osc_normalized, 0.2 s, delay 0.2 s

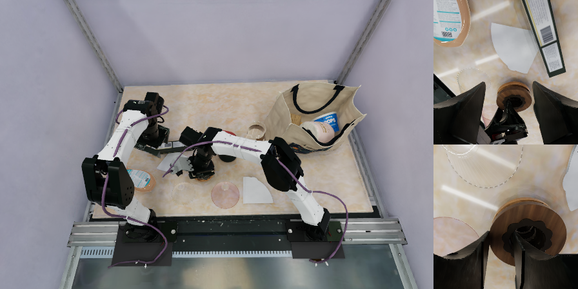R 215 108 52, -19 34 -92, 92 39 -5, 31. L 287 269 146, 9 21 -97, 95 -32 1, 64. Camera -172 16 942, 51 4 -86, 0 -100 -4

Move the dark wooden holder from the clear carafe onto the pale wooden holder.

[0.007, 0.003, 0.012, 0.011, -0.004, -0.003, -0.46, 0.005, -0.010, 0.009, -0.025, 0.000, -0.039, -0.47]
